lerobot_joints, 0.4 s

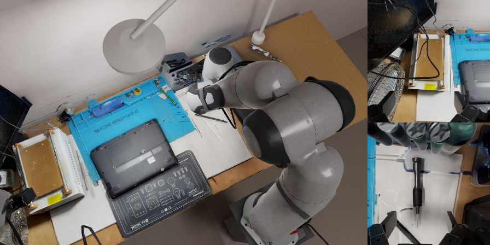R joints 6 13 -9 -143 7 158 -16, 484 -331 48, 6 1 -100, 12 -99 0, 77. L joints 5 -63 6 -162 0 125 8, 344 357 369, 45 -2 -89, -1 -100 2, 88. Camera 63 -7 1201, 30 -15 -94, -45 -89 0
{"right_j1.pos": 6.4, "right_j2.pos": 12.7, "right_j3.pos": -9.0, "right_j4.pos": -143.0, "right_j5.pos": 6.9, "right_j6.pos": 158.2, "right_j7.pos": -16.3, "right_grip.pos": 87, "left_j1.pos": 5.0, "left_j2.pos": -63.4, "left_j3.pos": 6.0, "left_j4.pos": -162.5, "left_j5.pos": 0.4, "left_j6.pos": 125.2, "left_j7.pos": 8.5, "left_grip.pos": 100}

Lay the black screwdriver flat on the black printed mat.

{"right_j1.pos": 2.2, "right_j2.pos": 15.9, "right_j3.pos": -1.7, "right_j4.pos": -146.5, "right_j5.pos": 17.7, "right_j6.pos": 173.8, "right_j7.pos": -24.4, "right_grip.pos": 43, "left_j1.pos": 5.0, "left_j2.pos": -63.4, "left_j3.pos": 6.0, "left_j4.pos": -162.5, "left_j5.pos": 0.4, "left_j6.pos": 125.2, "left_j7.pos": 8.5, "left_grip.pos": 100}
